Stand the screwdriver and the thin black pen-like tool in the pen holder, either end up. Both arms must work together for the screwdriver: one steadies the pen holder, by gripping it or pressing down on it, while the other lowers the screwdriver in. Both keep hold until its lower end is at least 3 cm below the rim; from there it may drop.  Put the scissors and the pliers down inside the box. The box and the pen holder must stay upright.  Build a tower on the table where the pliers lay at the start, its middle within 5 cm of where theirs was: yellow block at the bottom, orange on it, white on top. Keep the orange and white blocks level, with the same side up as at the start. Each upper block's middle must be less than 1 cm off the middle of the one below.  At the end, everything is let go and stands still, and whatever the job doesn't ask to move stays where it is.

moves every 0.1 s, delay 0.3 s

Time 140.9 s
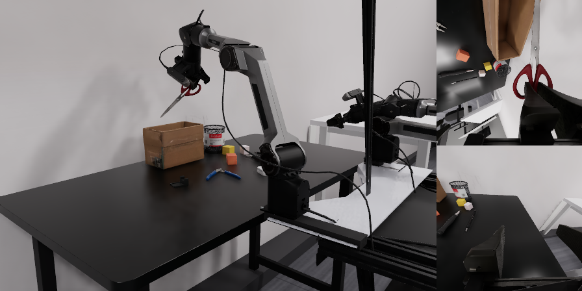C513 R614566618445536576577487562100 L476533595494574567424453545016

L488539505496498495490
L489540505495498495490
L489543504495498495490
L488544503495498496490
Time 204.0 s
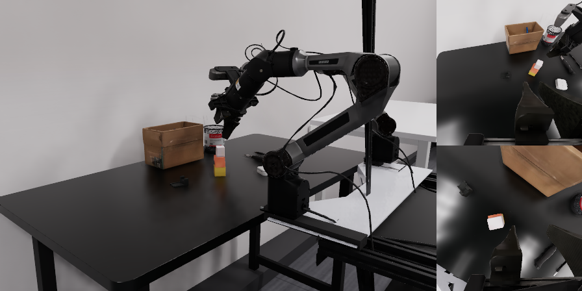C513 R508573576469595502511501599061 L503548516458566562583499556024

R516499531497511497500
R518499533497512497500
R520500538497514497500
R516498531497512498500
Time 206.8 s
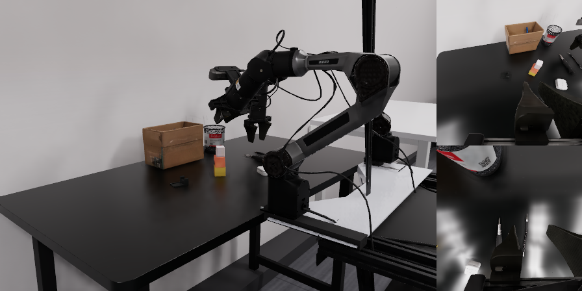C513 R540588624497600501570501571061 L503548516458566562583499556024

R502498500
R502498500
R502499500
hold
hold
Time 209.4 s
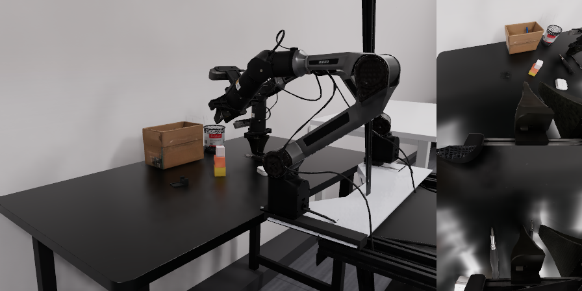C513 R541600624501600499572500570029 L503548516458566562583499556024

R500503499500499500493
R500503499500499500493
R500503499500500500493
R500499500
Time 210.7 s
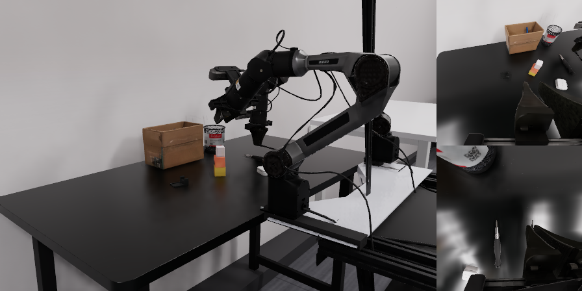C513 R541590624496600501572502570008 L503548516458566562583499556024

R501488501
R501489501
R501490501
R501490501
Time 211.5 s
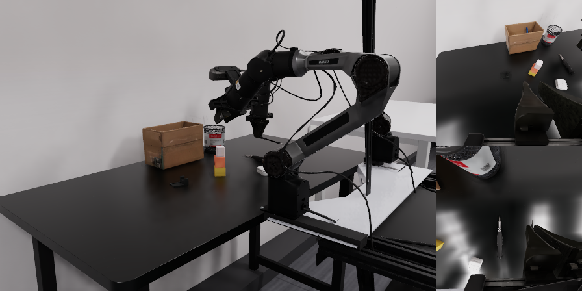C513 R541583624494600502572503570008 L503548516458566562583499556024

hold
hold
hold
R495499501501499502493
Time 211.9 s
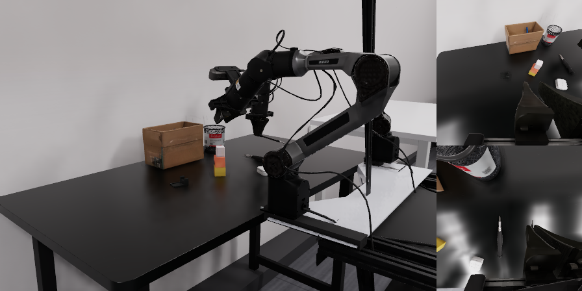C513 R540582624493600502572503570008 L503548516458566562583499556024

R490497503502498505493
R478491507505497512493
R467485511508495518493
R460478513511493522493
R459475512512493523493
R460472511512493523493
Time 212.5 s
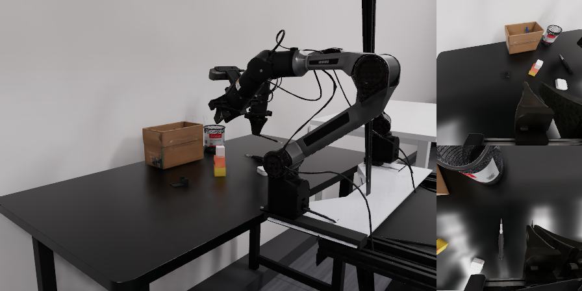C513 R537581625487599505571506571008 L503548516458566562583499556024

R461469509512493523493
R462466507513493522493
R463463506513493523493
R465459505514493523493
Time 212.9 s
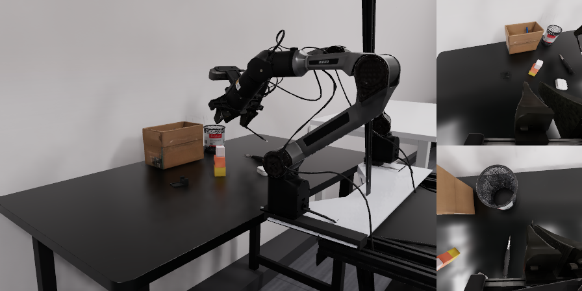C513 R523571631460590517563513577008 L503548516458566562583499556024

R467457505514493523493
R470453504514494523493
R472451503515494523493
R473451502515495523493
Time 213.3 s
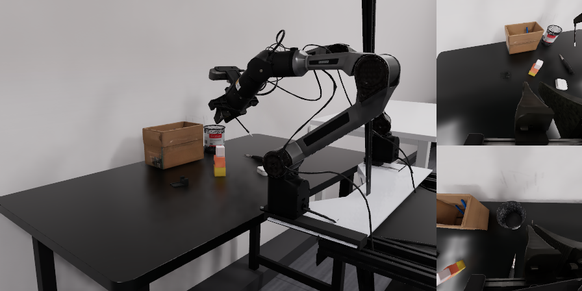C513 R512559635439575526554516582008 L503548516458566562583499556024

R472453502515495522493
R466464505515496522493
R460473507515496522493
R468484505512497516493
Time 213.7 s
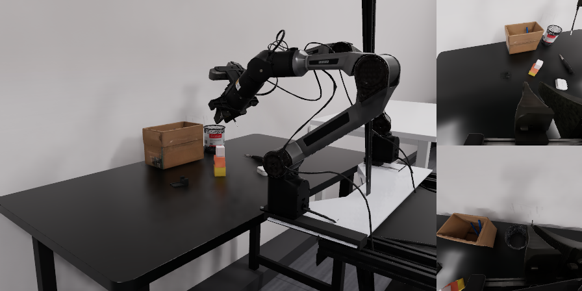C513 R505546637424556532548515587008 L503548516458566562583499556024

R471496503510497514493
R472502502510497514493
R479513498509498511493
R488524495506498508493
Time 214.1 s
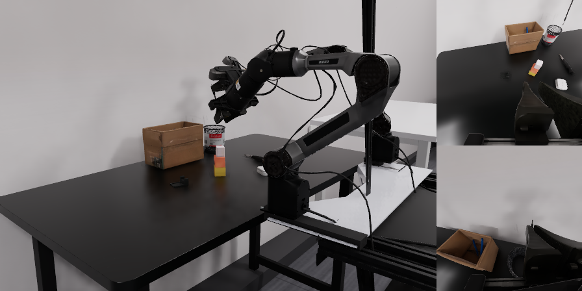C513 R494539640413534536542512590008 L503548516458566562583499556024

R497533492503499505493
R502540491502499503493
R502530491
R502527491
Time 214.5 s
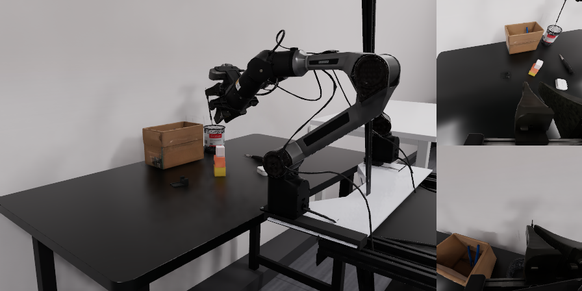C513 R490544641410524537540509591008 L503548516458566562583499556024

R502524492
R502524492
R502524493
R501520493
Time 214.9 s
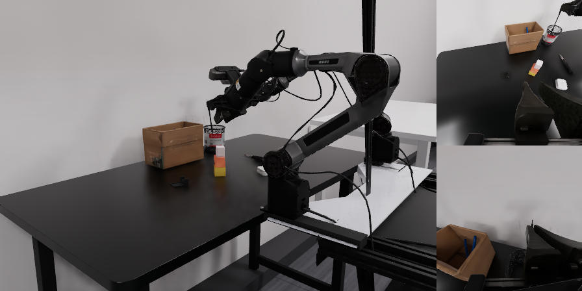C513 R491555639410524537540509591008 L503548516458566562583499556024

R501516494
R500512494
R500511495
R500509495
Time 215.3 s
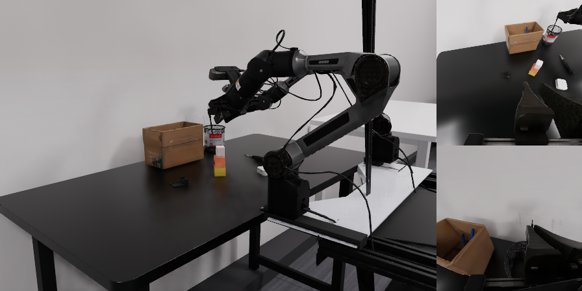C513 R492562638410524537540509591008 L503548516458566562583499556024

R501510495
R501511494
R501510494
R500508495
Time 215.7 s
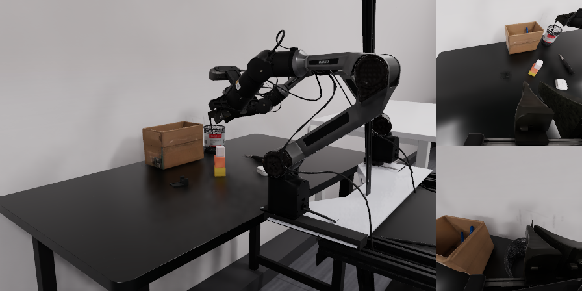C513 R492565638410523537540509591008 L503548516458566562583499556024

R500505496
R499503496
R499503496
R499503496
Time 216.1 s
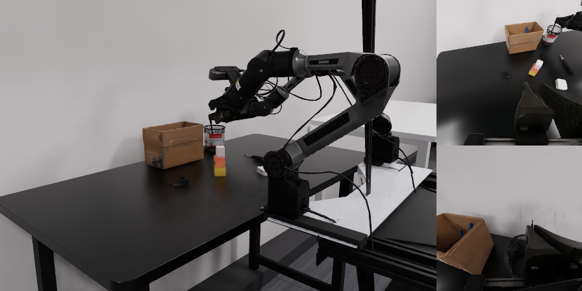C513 R493567637410523537540509591008 L503548516458566562583499556024

R499502496
R500502497
R500502498
hold
hold
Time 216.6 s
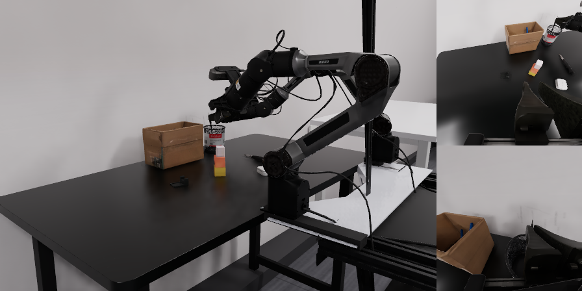C513 R493567636410522536539509592008 L503548516458566562583499556024

hold
hold
R500500500500500500520 L498496506499501498538
R500500500500500500520 L496492513499501496538
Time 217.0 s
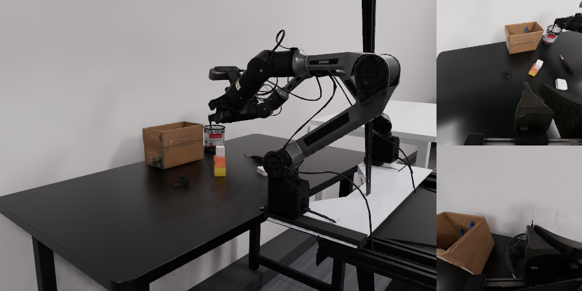C513 R493567636409522536539509592008 L503548516458566562583499556024

R503497499500500500514 L493487525498502492523
R505495498 L490486533497502490505
R506492497 L490487535496502489500
R511483497 L492490538496501490500
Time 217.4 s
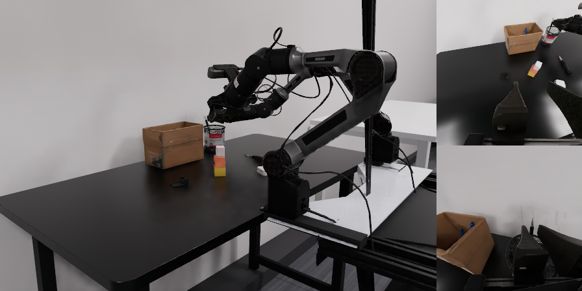C513 R493568636409522536539509592026 L502545519461568562583497555061

R515478496 L493494540495501490500
R519475496502499501500 L494496542495501491500
R513480498 L496498529496500494500
R515486503504498502540 L498501529496500494500
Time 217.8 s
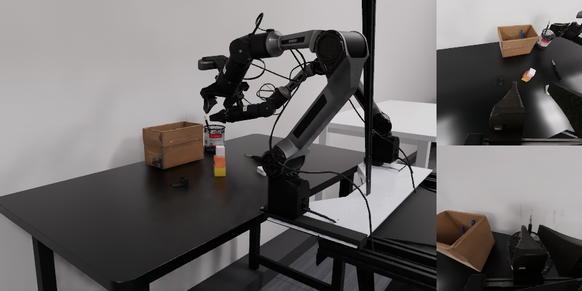C513 R496566635410523536539509592026 L499542530470573561584490554061

R518491506507496502540 L499502534495500494500
R523493509509494502540 L500503542494500494500
R516493507506495502538 L500503530496500496500
R516496502506493502525 L502505529496499497500
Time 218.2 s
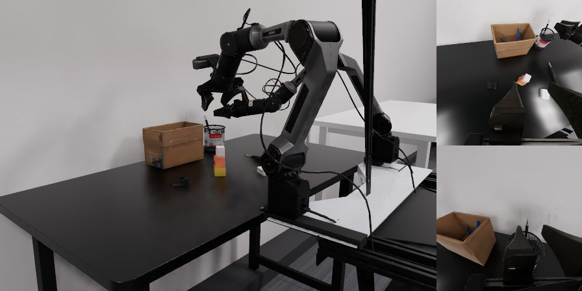C513 R501562634409521535537505593061 L498542543478579557583485554061

R519500498506490503509 L504507533495499496500
R523503497507487503500 L506508540495499495500
R517501498505490502500 L504507528496500497500
R514502495502489502500 L506509528496499498500
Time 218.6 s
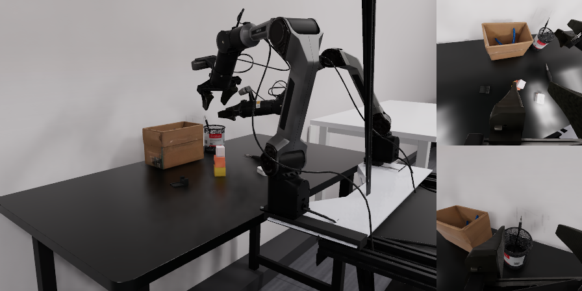C513 R507562635407518531531498595098 L498543553481582554582483555061

R513505491501487502500 L508511532495499498500
R516509489500484501500 L510513538495499498500
R512509492499488500500 L508510527496499498500
R503512495498488499500 L510511526496499499500
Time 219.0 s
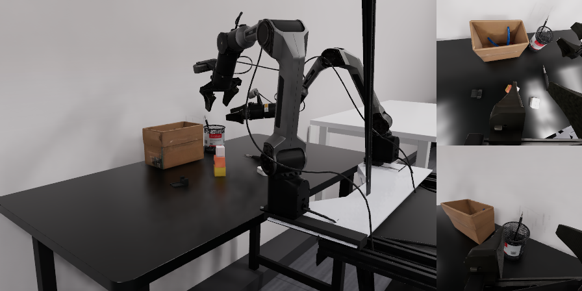C513 R512563634403514519519493598099 L500546564484585550581483556061

R495515498498487498500 L512513529496499499500
R491517501497485498500 L515516535496499499500
R494511501498489498500 L511513525497499500500
R495514503498490497500 L513514523496498500500
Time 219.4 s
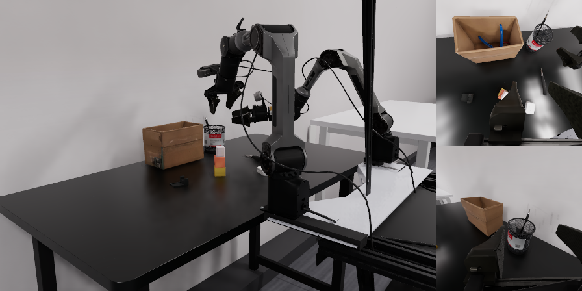C513 R515566631401513505504493600099 L503550574485588546580483558061

R493519506499489495500 L516516526496498500500
R492524509498486494500 L519518531496498500500
R496518507498490495500 L514514522497499500500
R500521508499491494500 L516515520497499501500
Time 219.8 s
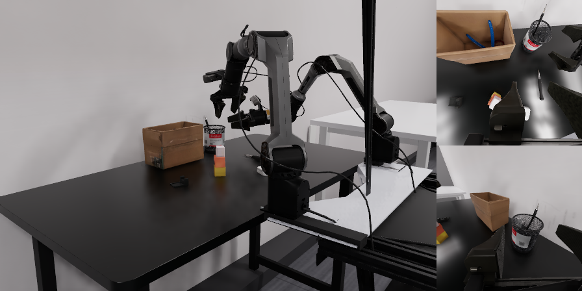C513 R512571631402516490489495599099 L508555584486589543579484559061

R501525509500491492500 L518517522497498501500
R502530513500489491500 L523521527497498501500
R502523511499493493500 L517516519497499501500
R504517509499495494500 L518517518498498501500
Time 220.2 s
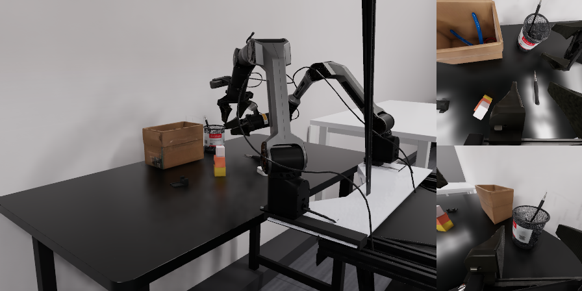C513 R511579632405521477476497597099 L514560592486591540578486561061

R503513508500496495500 L520519519498498502500
R503513509500496495500 L524522523498498502500
R503509508500498496500 L519517516498499501500
R503505507 L517520513497498501500
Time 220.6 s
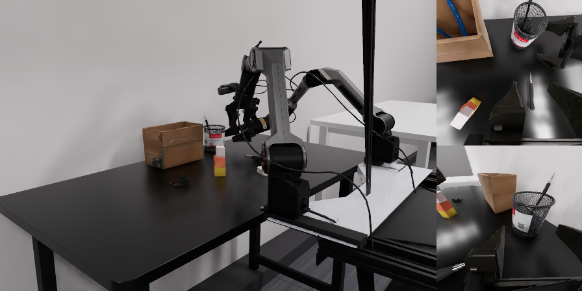C513 R511587634410529468466500594099 L521568600485591537577487563061

R501502505 L514521512497498502500
R500500505 L514523513497498502500
R500500506 L511518509497499502500
R501500506 L506516505497499501500
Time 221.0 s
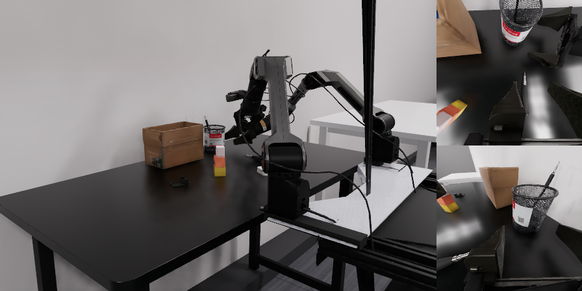C513 R512589635412531465464501593099 L527574604484592535576489564061

R501500505 L502514503497500501500
R501501503 L500513502497500502500
L500513502497500502500
L500511501
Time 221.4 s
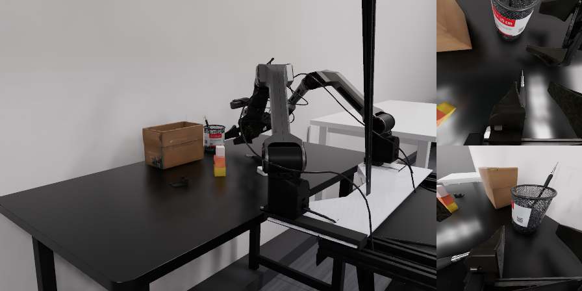C513 R512589636411531466464501593099 L530581607483593532575491565061

L500509501
L500508501498500501500
L500508502
L500508502
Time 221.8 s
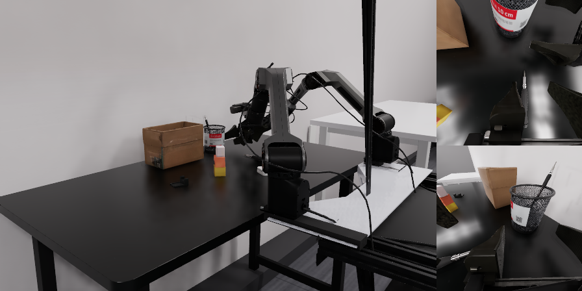C513 R512589636411531466464501593099 L530585607483594530575493565061

L500505501
L500502501
hold
hold
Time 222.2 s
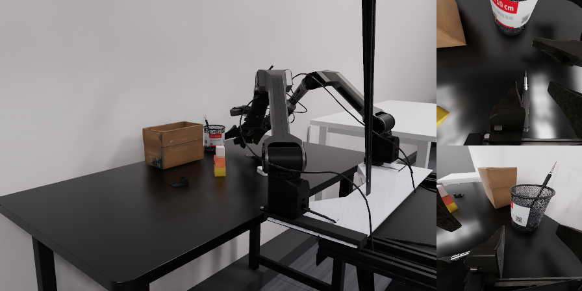C513 R512589636411531466464501593099 L530588608483594528575494566061

hold
R500498501499500502500 L500505502498500501471
R500495501498500505500 L499510502496500501471
R496493500498500508500 L499516501493500500484
R491490499497500510500 L499521500492500500500
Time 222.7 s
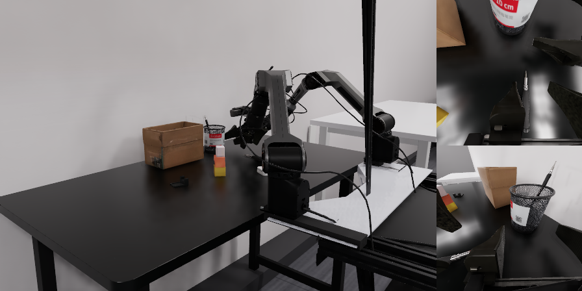C513 R512589636411532466465501593099 L530588608482594529575494566049

R484492495498500509500 L499522499494501500500
R478495490499500506500 L499522499496501500500
R474498486499499504500 L499518500
R472500485500499503500 L499513502
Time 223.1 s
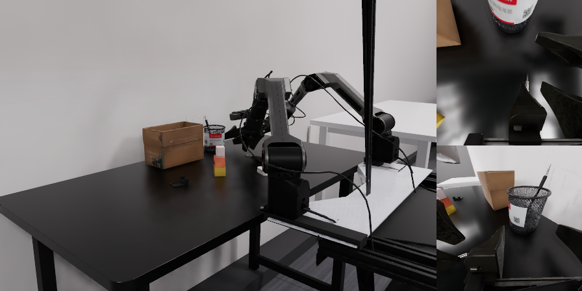C513 R511589637409526467466502594099 L530593609481595523575499566033

R475500487 L499508503
R478500490 L498505503
R481499492 L498503503
R483499493 L498503502
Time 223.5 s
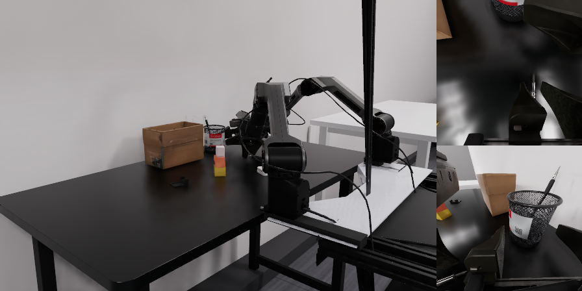C513 R503589634409522466465500594099 L530599608481596520575501566033

R488498493 L498503501501500499495
R491498495 L498503501501500499495
R495498496499500501471 L499503501500500499469
R496498497499500501471 L499503500500500500471
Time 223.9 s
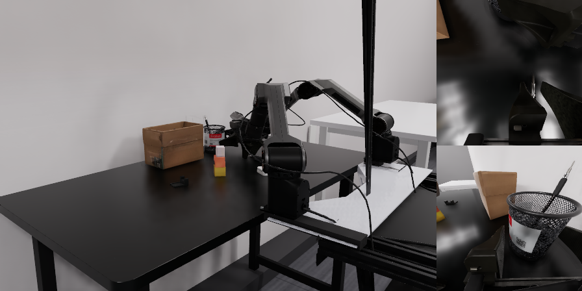C513 R498590632409522466465499594099 L530600609481596520575501566032

R497498497499500501484 L499503500500500500486
R497498497499500500489 L500503499500500499494
R498497497499500500489 L500503499500500500494
R498498497499500501489 L500503499499500500494
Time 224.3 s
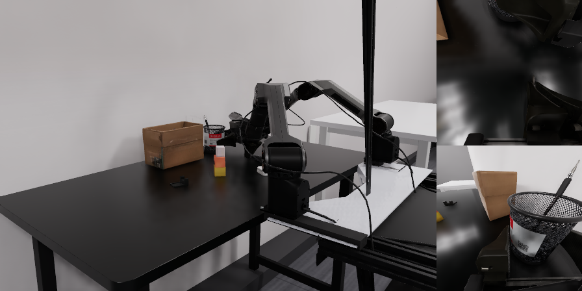C513 R497590632409522466465499594082 L530600610481596521575500566007

R498498497 L500499499
R498498497 L500496499500500500494
R499498498 L500484499501500500494
L500473499502500500494
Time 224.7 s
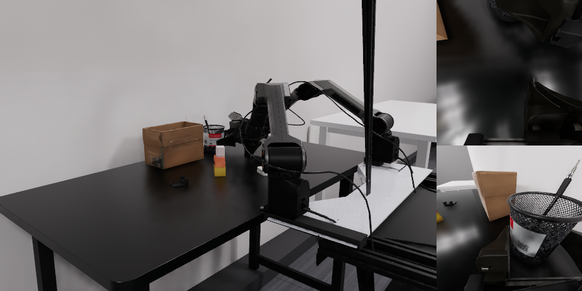C513 R496590632408522466465500594082 L530600610482596522575500566007

L500475499
L500470499503500500494
L500469498
L501469498503500500494
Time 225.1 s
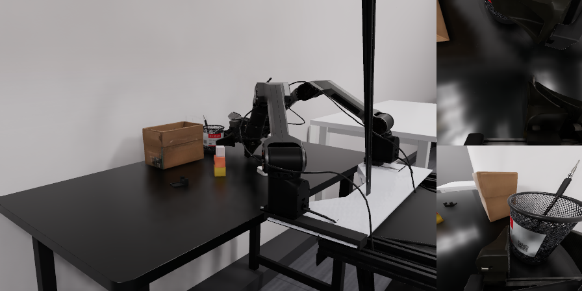C513 R496590631408522466465500594082 L530597610482596523576499565007

L501471498
L501474498
L501479498
L501479499502500500494
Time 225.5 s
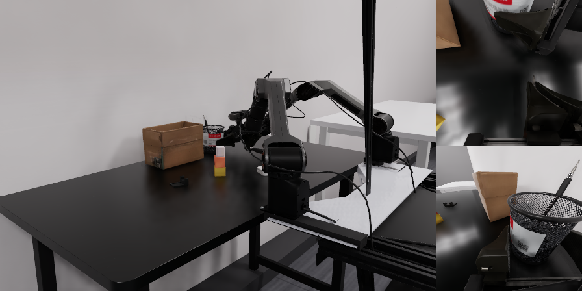C513 R496590631408521466465500594082 L530591610482595525576497565007

L501477500
L501476500503500501494
L501477500
L501480499
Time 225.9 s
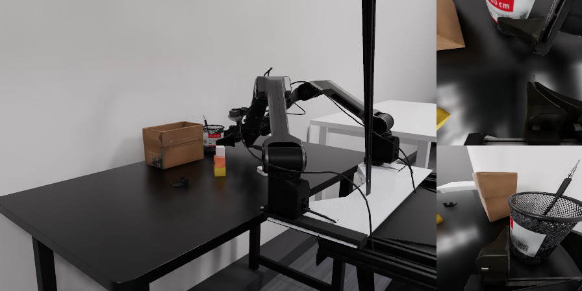C513 R496590631408521466465500594082 L530588609482595525576497565007

L500483499
L500484500
L500484501
L500484501
